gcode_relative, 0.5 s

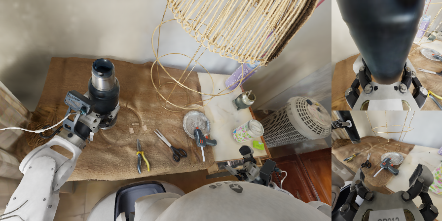R 229 -285 124, 85 53 -5, 53 -85 0, 125. L 435 207 196, 82 -57 0, -57 -82 1, 91. Camera 149 197 701, 41 -32 -85, -14 -95 29

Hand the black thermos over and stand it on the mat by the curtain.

T1 G91 G1 X8.1 Y-71.5 Z-14.6 A-1.1 B1.7 C-10.9 S126.2
T2 G91 G1 X36.8 Y47.7 Z-0.6 A0.0 B-0.1 C8.5 S49.1
